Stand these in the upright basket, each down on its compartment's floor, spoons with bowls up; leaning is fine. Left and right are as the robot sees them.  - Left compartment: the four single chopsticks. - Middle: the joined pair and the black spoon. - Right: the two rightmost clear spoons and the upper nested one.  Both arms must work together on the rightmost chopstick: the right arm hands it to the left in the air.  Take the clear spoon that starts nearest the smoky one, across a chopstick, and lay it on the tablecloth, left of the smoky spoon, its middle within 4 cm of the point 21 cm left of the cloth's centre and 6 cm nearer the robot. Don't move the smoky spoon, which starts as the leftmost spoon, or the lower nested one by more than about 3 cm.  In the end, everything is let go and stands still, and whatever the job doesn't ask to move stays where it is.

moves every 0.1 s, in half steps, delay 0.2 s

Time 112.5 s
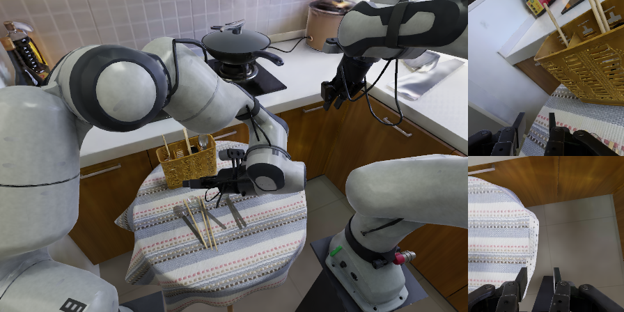C547 R574628419488599512595507531035e595537293 L461671373410540518543568559031e452555333

L510558367440472454500e483454455
L525550377447472448500e482454452
L541542391455470443500e480454450
L553536409465470440500e480456450
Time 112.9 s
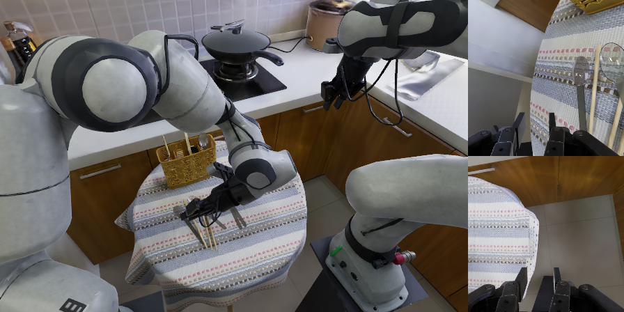C547 R574628419488599512595507531035e595537293 L463682350422560484551577539031e450550328

L562528431474470439500e480458450
L568520455485468439500e481460448
L568514479494468438500e479462447
L563508502503468441500e479462447
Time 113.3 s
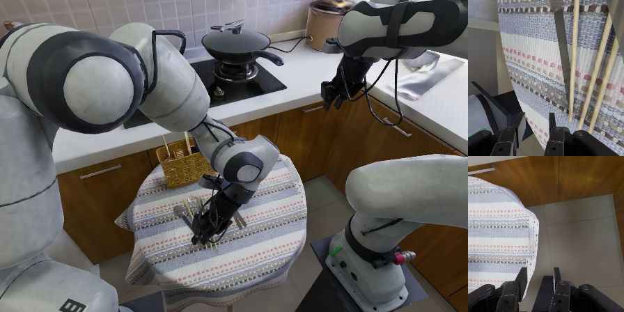C547 R574628419488599512595507531035e595537293 L474689336450575457568565535031e447544323

L554502522510470446500e479464449
L543498538516470451500e480468450
L533494549523470457500e480470452
L519492556524472464500e482472452
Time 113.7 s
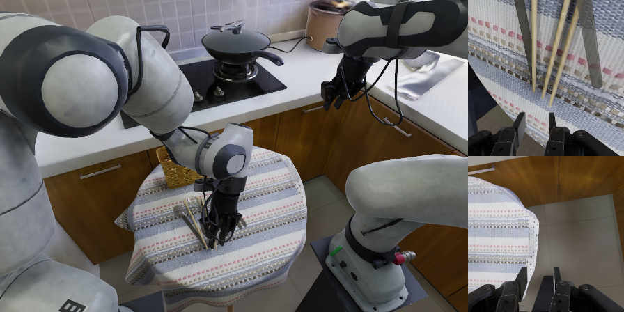C547 R574628419488599512595507531035e595537293 L487691337487586450577540549031e444540318

L506488558526474469500e483474455
L493486557526476476500e484478458
L484486554524480481500e484480462
L481486546522482487500e487482465
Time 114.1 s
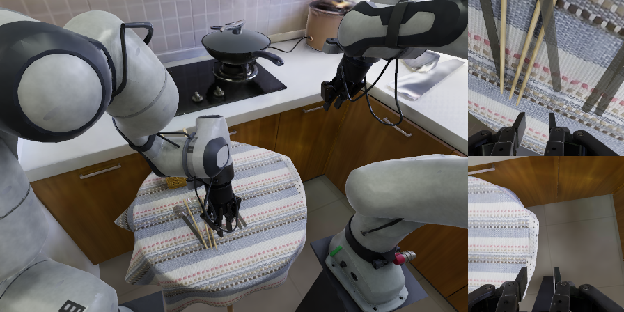C547 R574628419488599512595507531035e595537293 L492691347513591461574517565031e442537313

L480488537519486490500e490486470
L482490525515490493500e492488476
L485492511510494495500e494490481
L487496500e497494484
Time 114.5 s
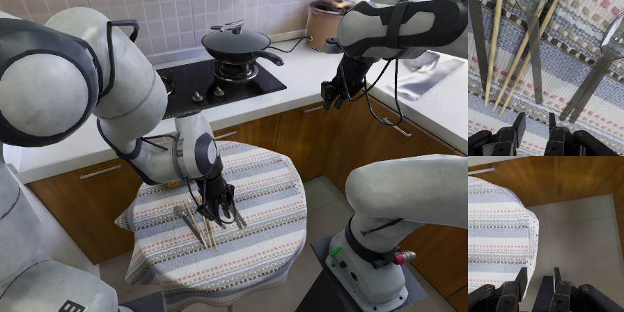C547 R574628419488599512595507531035e595537293 L491689356525593474568503574031e440535309

L489498494
L492498493
L492498493
L494498493
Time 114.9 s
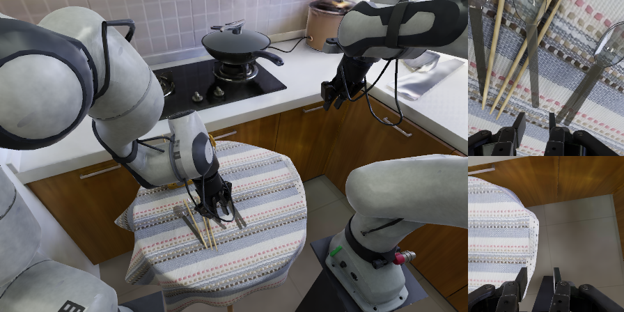C547 R574628419488599512595507531035e595537293 L490688357527594477566499575031e440534308

L494498493
L494498493
L495498492
L495498492
L495498492
L494498493
L494500493
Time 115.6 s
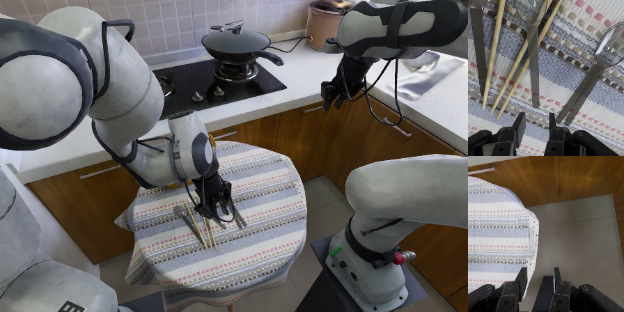C547 R574628419488599512595507531035e595537293 L490688357527594477566499575031e440534308

L495500496
hold
hold
hold
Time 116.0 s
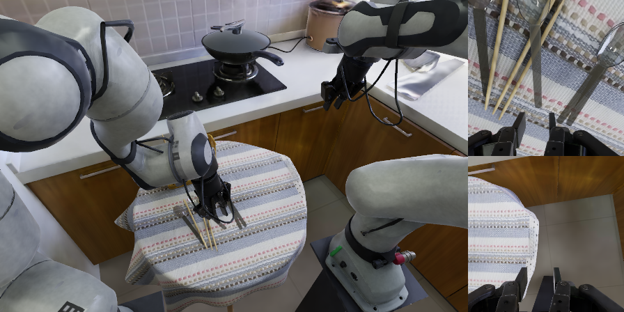C547 R574628419488599512595507531035e595537293 L489688356526594477566499575031e440534307

hold
L499518497
L498532499
L498542499499502502500
L500546500
L504548501
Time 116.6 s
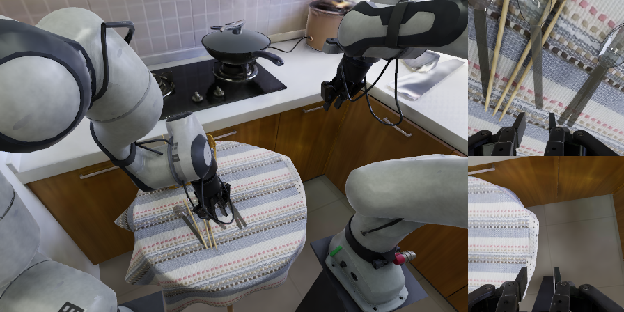C547 R574628419488599512595507531035e595537293 L489689356527594478566498575031e440534307

L506546502
L509542505
L511538506
L514536508
